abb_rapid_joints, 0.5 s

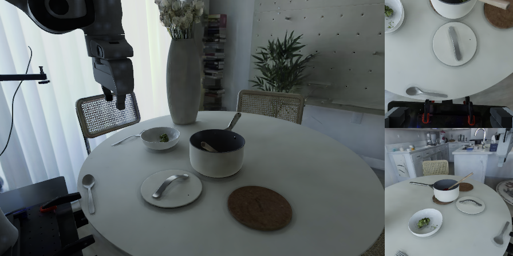R joints -1 -35 -1 -157 0 122 42, 345 -9 322, 0 1 -100, 2 -100 -1, 77. Camera 189 -600 484, 51 77 -38, 83 -56 -1
MoveAbsJ [-0.5,-34.7,-1.2,-156.6,-0.2,121.9,42.3], vmax, fine, tool0;
g_MoveTo 77.2;

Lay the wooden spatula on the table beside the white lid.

MoveAbsJ [-0.3,-12.0,-3.2,-141.8,-2.8,122.5,31.2], vmax, fine, tool0;
g_MoveTo 66.7;
